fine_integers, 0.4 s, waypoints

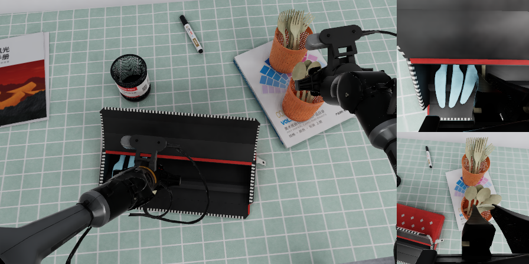R 412 -312 175, 53 1 -85, 6 -100 2, 31. L 293 65 16, 38 -7 -92, -20 -98 -1, 15. Camera 66 -28 785, 38 -3 -92, -11 -99 -1
41212,-31250,17511,30147,969,8612,3116,29288,6513,1625,30372,-3168,6088,1512

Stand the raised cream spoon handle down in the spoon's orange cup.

41495,-31233,16589,30167,964,8756,4672,29739,6465,1632,30231,-3077,6253,1484
